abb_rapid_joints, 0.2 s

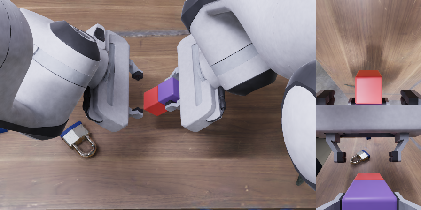R joints 7 16 5 -133 70 134 -91, 487 -57 138, 0 71 -70, 100 0 -1, 41. L joints -9 16 -9 -132 -71 138 -3, 486 10 144, 0 -70 -71, 100 0 0, 78. Camera 11 -22 879, 52 -1 -85, -2 -100 0
T_ROB_R: MoveAbsJ [6.6,15.9,5.3,-132.9,69.7,133.6,-90.6], vmax, fine, tool0;
T_ROB_R: g_MoveTo 40.8;
T_ROB_L: MoveAbsJ [-8.9,15.9,-9.0,-131.6,-71.2,137.5,-3.2], vmax, fine, tool0;
T_ROB_L: g_MoveTo 77.8;

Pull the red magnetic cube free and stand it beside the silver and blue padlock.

T_ROB_R: MoveAbsJ [6.6,15.9,5.3,-132.9,69.6,133.6,-90.6], vmax, fine, tool0;
T_ROB_R: g_MoveTo 0.0;
T_ROB_L: MoveAbsJ [-10.8,20.4,-10.7,-129.1,-74.4,140.7,-1.7], vmax, fine, tool0;
